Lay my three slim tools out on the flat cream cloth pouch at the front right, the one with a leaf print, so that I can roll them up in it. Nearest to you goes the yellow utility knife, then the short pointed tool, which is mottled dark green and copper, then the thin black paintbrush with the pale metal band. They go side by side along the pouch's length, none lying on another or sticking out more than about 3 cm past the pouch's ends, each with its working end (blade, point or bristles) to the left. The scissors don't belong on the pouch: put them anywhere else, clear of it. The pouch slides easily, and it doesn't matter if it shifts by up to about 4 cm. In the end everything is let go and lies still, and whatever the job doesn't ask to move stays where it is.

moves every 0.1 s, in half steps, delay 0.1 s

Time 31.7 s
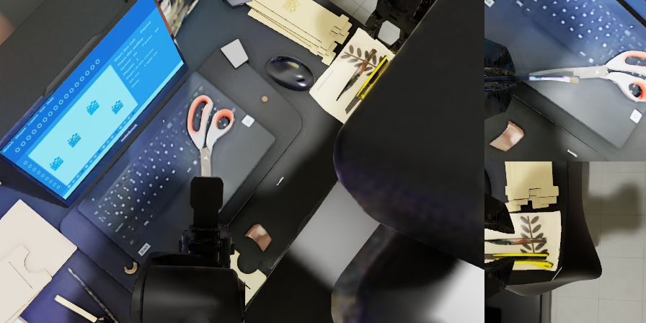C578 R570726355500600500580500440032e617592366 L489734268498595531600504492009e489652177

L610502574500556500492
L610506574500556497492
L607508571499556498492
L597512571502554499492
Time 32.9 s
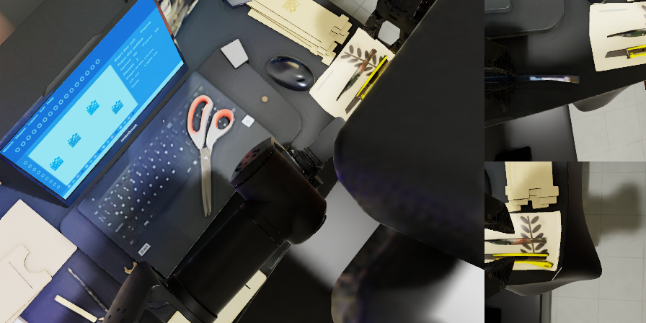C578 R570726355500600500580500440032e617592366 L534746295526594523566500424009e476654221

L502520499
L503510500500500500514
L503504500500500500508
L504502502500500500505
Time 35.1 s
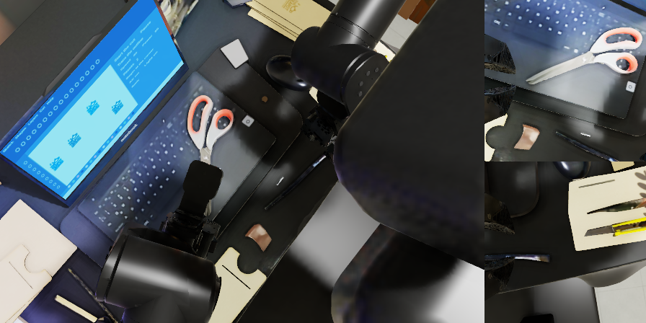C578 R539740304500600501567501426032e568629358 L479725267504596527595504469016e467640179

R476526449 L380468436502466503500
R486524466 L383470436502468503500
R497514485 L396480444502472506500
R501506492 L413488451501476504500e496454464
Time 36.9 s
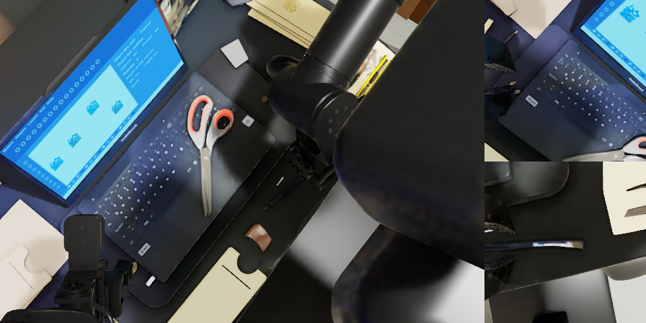C578 R533747293500600500565500424032e561637349 L445719249491595529600509503016e468624162

R500508497
R499512498500498500500
R502510499
R500508500
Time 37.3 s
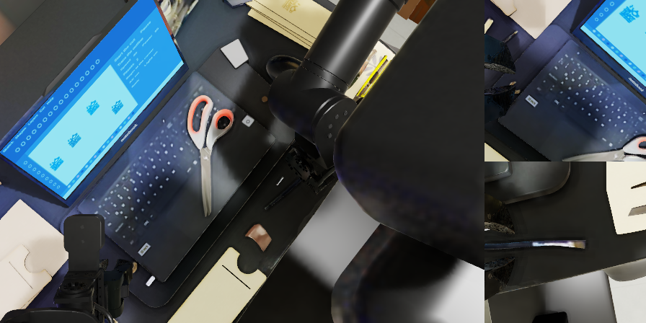C578 R533749293500600500566500425032e560637348 L445719249491595529600509503016e468624162

R500510500
R500510500
R500508500
R500504500
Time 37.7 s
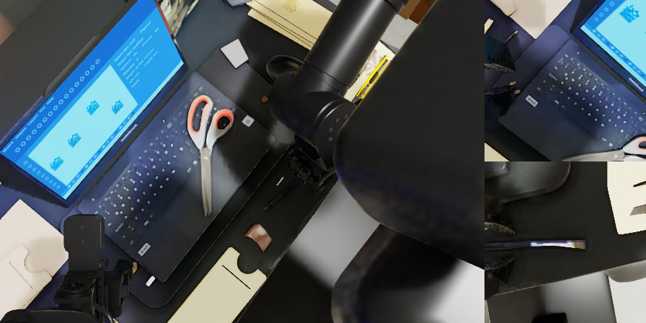C578 R533751293500600500566500425032e560638347 L445719249491595529600509503016e468624162

R500502500
R500504500
R500504500
R500504500
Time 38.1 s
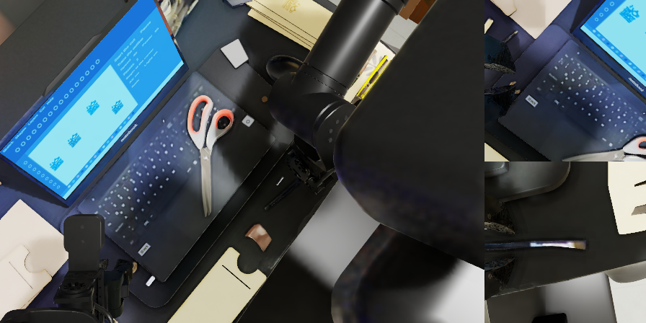C578 R533751293500600500566500425032e560638347 L445719249491595529600509503016e468624162

R500500500
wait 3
R500498500500500500486
R500494500500500500486
R498496501500500500471
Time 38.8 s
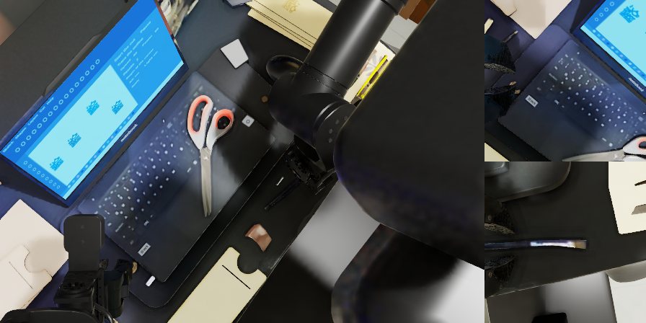C578 R533751293500600500566500425026e560638347 L445719249491595529600509503016e468624162

R500496503500500500477
R500494503500500500487
R500494503500500500491
R500496503500500500491
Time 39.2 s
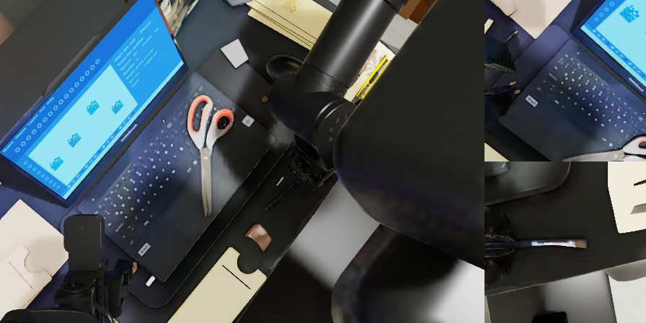C578 R533750293500600499566499425009e560638347 L445719249491595529600509503016e468624162

R497498502501500502491
R497498502
hold
hold
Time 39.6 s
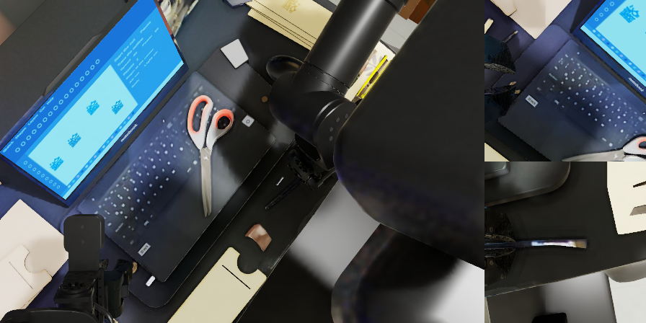C578 R533750293500600500566500425009e560637348 L445719249491595529600509503016e468624162

R498482501
R500468503500502500491
R501454512500514500491
R502446520500524500491
R507456530501538502491
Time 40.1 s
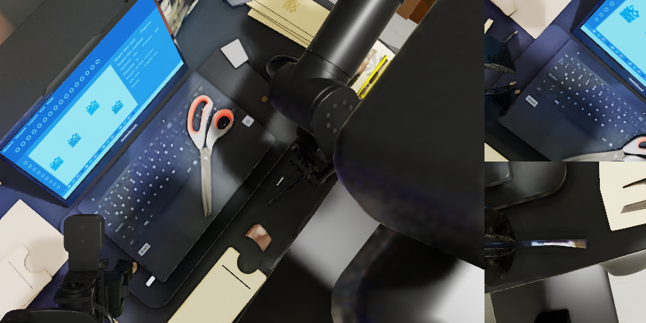C578 R534743294501600500561499421009e563636350 L445719249491595529600509503016e468624162

R511468536501548502491
R520484542499556498491
R521494546500560500491
R523498550502562499491
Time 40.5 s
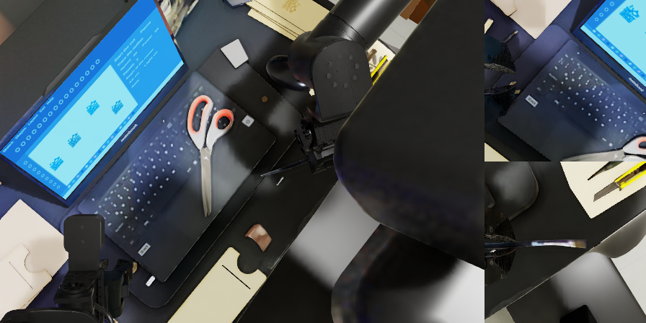C578 R535737301499600499530500405009e575633356 L445719249491595529600509503016e468624162

R528498546500562497491
R524498547500560497491e584492504
R527498547500560497491e583492499
R529500543499564498491
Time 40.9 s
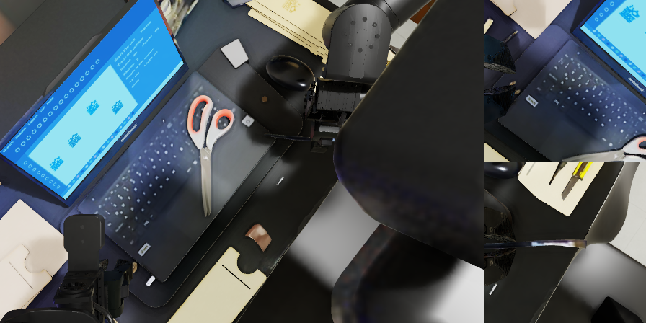C578 R538736310500600500486500401009e590631359 L445719249491595529600509503016e468624162

R529502543499562498491
R527502545502560499491
R527502545502562499491
R530502542500562497491
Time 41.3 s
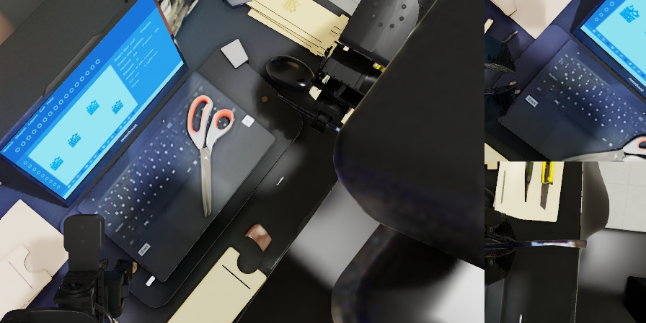C578 R542736319499600500443500418009e603627358 L445719249491595529600509503016e468624162

R529502543500560497491
R528504542499560498491
R526504540499560498491
R526504543500560497491
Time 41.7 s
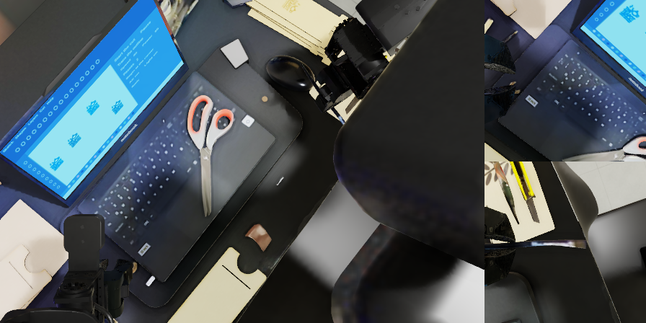C578 R546736328500600500413500451009e612624358 L445719249491595529600509503016e468624162

R524504540500560500491
R524506540500560500491
R526508540499560498491
R522506541499560498491e524502485
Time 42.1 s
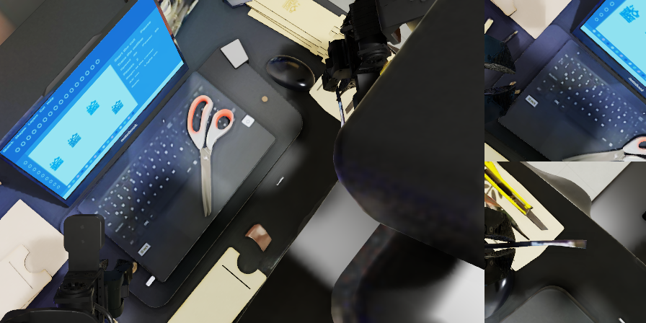C578 R550737337500600500400500494009e617622356 L445719249491595529600509503016e468624162

R523506543500560497491e521506485
R523510535499560498491
R521510532500556500491
R515512531500546500491
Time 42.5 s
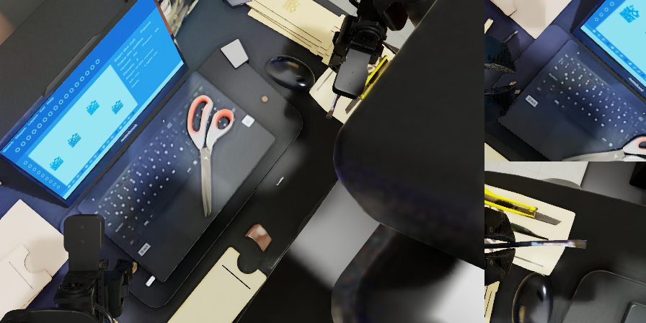C578 R553738346500600500407500537009e620622354 L445719249491595529600509503016e468624162

R515516524500538500491
R510520517500528500491
R507524510499516498491
R502516503499508498491
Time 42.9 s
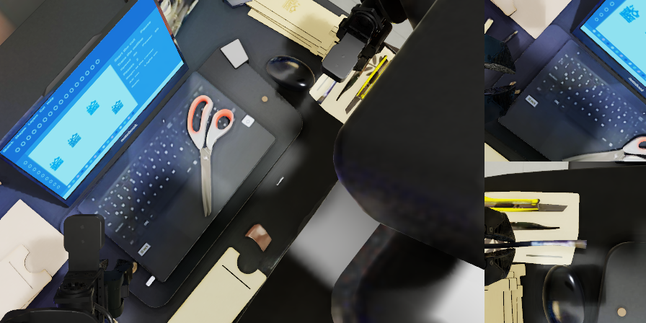C578 R556742351500600500419500558009e621624353 L445719249491595529600509503016e468624162

R501506502
hold
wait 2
R503508500
R503516500
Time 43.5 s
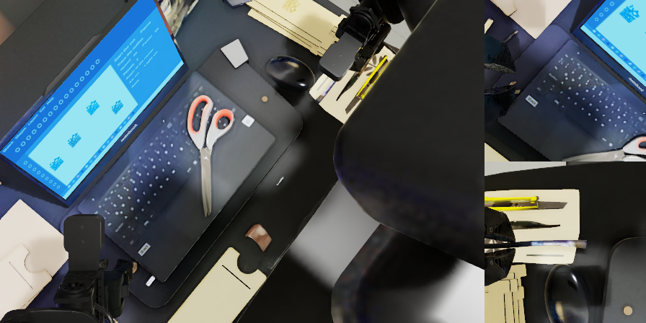C578 R556743352500600500420500560009e620626352 L445719249491595529600509503016e468624162

R504522499
R506526498
R504522499
R504514499
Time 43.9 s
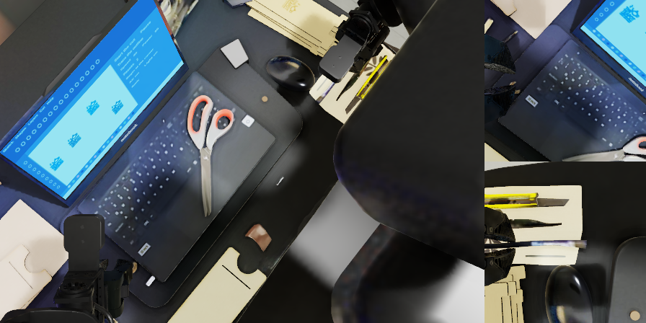C578 R556747352500600500420500561009e620627351 L445719249491595529600509503016e468624162

R502508499500502500514
R502504499500502500508
R500502497500500500506
hold
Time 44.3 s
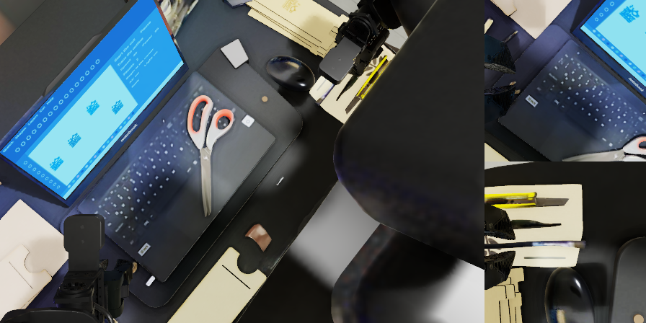C578 R557749352500600500421500561016e619628351 L445719249491595529600509503016e468624162

hold
hold
R500484500
R500466500
R498440511
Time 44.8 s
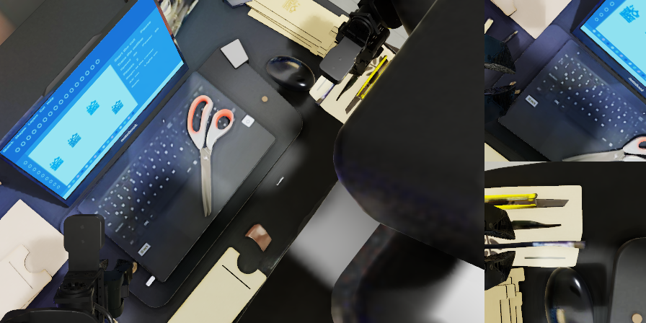C578 R557747352500600500421500561017e620627351 L445719249491595529600509503016e468624162

R495424521
R490418537
R484420546
R486442542
